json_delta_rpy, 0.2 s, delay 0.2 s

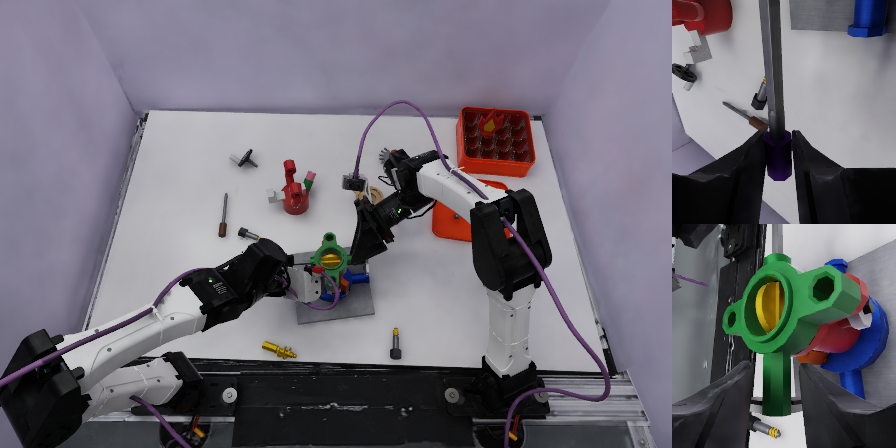R 257 -27 131, -41 84 -37, 71 4 -70, 32. L 239 155 120, 63 -26 -73, -77 -4 -64, 17. Camera -166 15 965, 51 0 -86, 0 -100 0

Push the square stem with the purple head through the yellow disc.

{"right": {"position": {"x": -0.2, "y": 0.2, "z": 0.5}, "rotation": {"roll": 0.1, "pitch": -0.3, "yaw": 0.3}, "grip": 0.23}, "left": {"grip": 0.00}}
